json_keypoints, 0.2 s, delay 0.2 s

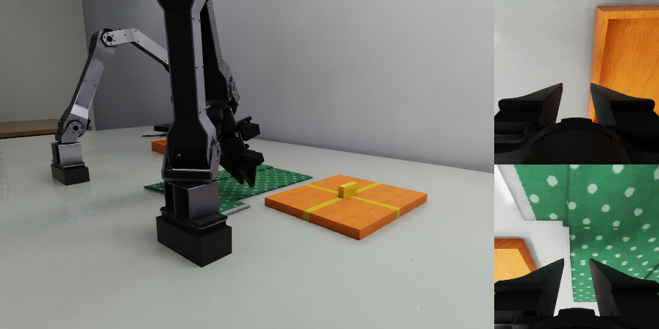R 245 -175 38, 43 -2 -90, 6 100 0, 33. L 439 261 87, 28 2 -96, 13 99 6, 36. Camera -298 -708 260, 70 68 -23, 70 -72 0
{"right": {"points": [193.6, -171.8, 146.7, 243.2, -201.2, 38.2, 246.4, -147.9, 38.3]}, "left": {"points": [405.7, 258.7, 202.2, 442.6, 289.1, 88.5, 435.5, 233.2, 85.3]}}

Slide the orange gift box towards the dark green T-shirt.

{"right": {"points": [191.8, -171.9, 145.8, 241.3, -202.4, 37.4, 244.8, -148.4, 37.3]}, "left": {"points": [440.0, 302.3, 179.1, 473.9, 327.1, 63.3, 468.0, 271.3, 63.2]}}
